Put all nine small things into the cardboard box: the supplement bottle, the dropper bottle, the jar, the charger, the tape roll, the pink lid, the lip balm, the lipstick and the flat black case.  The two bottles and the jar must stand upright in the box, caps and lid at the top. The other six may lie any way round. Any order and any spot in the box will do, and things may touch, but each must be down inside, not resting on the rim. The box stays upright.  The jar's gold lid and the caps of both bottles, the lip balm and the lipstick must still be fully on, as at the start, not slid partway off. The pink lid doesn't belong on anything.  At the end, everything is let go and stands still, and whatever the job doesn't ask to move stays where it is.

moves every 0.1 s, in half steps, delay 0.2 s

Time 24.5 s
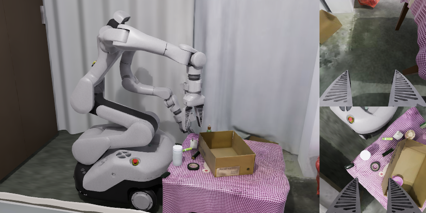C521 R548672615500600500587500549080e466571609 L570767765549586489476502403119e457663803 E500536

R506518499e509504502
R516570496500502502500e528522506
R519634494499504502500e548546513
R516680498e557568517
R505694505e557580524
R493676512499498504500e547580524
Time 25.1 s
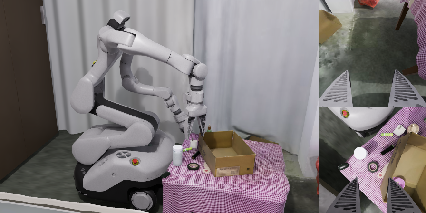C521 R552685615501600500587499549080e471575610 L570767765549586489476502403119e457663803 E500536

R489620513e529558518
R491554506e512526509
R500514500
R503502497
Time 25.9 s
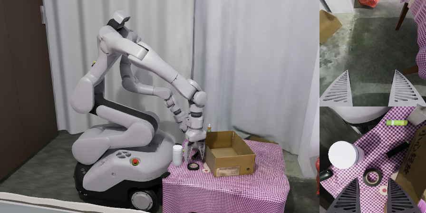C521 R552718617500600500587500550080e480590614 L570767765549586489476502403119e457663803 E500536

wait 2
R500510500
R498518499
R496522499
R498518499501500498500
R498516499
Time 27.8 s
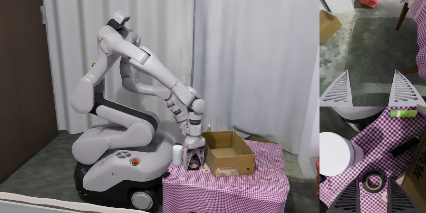C521 R551728616501600500587499548080e481595615 L570767765549586489476502403119e457663803 E500536

R503498503500498500488
R503498503500498500488
R500500502500500500488
R498500500500500500488
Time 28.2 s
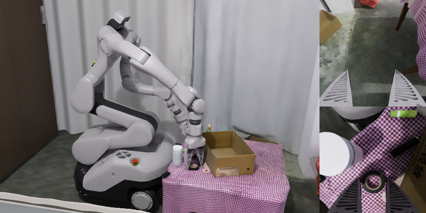C521 R552728616501600500587499549067e481595615 L570767765549586489476502403119e457663803 E500536

R500488500500500500488
R500476500500500500488
R501478498500500500504
R500488498
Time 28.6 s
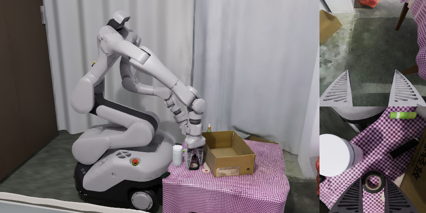C521 R552726617501600500587499550062e481595615 L570767765549586489476502403119e457663803 E500536

R498496499
R496498499
R495500497
R497500497
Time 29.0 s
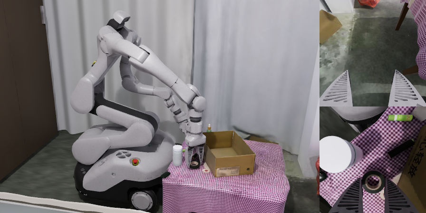C521 R552724617501600500587499550063e481593615 L570767765549586489476502403119e457663803 E500536

R498500499
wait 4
R503478495e498490499
R513420485500502500500e492464492
R522354479e482436486
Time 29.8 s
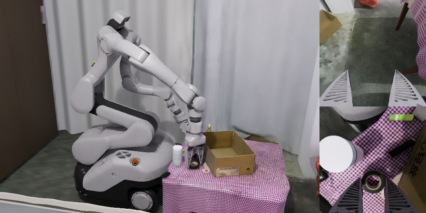C521 R552724616501600500587499550063e481593615 L570767765549586489476502403119e457663803 E500536

R525308476e472420484
R518296479e465422483
R510320483e464434488
R509378494501498494500e476458493
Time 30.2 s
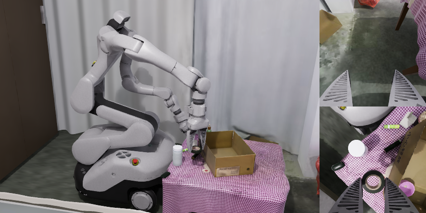C521 R553696611499600499587501549063e477581612 L570767765549586489476502403119e457663803 E500536

R508444500e487482497
R505484505
R503496503
R503496503
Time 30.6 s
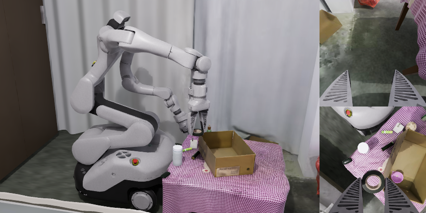C521 R554676609501600499587500549063e472574610 L570767765549586489476502403119e457663803 E500536

R503496503
R503496503
R501498504
hold
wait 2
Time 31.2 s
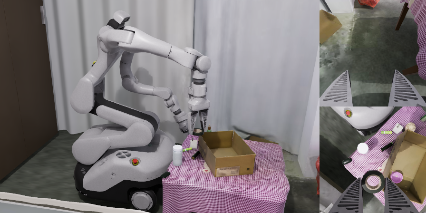C521 R554675610501600499587499550063e472574611 L570767765549586489476502403119e457663803 E500536

hold
R511504502502504500500e509502504
R540518505501514498500e529508512
R577540515503526493500e553520523
R608566524502536489500e574534534
R624588531501544487500e586550550
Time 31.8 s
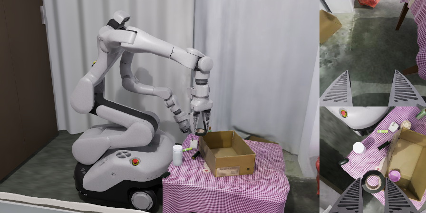C521 R560677611503600501590497544063e476575612 L570767765549586489476502403119e457663803 E500536

R629606542499548488500e591568563
R621622552499550488500e587584574
R599634563500548490500e574594581
R571632566500544492500e558596583
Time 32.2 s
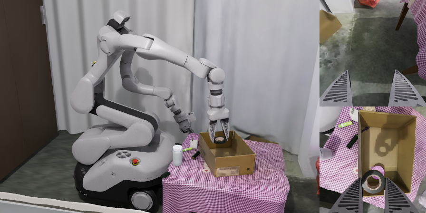C521 R586692618514599500598486513063e492585622 L570767765549586489476502403119e457663803 E500536

R542620564501538494500e538586575
R518600551499530496500e522570560
R504566534500518500500e512546540
R497530515500506500500e504520518
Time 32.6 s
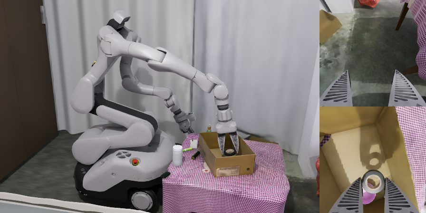C521 R601715630520598495596479483063e503601637 L570767765549586489476502403119e457663803 E500536

R498510500
R497504495
R498502492
R500502492
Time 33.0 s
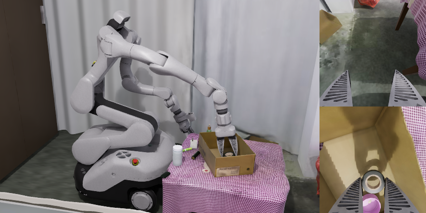C521 R601721634520598495595479478063e504606641 L570767765549586489476502403119e457663803 E500536

R501500494
R499500496
hold
hold
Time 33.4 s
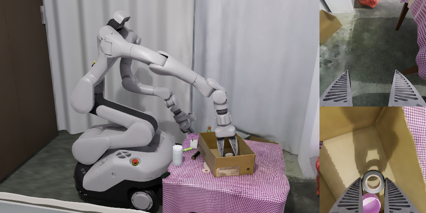C521 R601721633520598495595479478063e504606641 L570767765549586489476502403119e457663803 E500536

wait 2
R501504498
R501508496
R499514502
R498514509
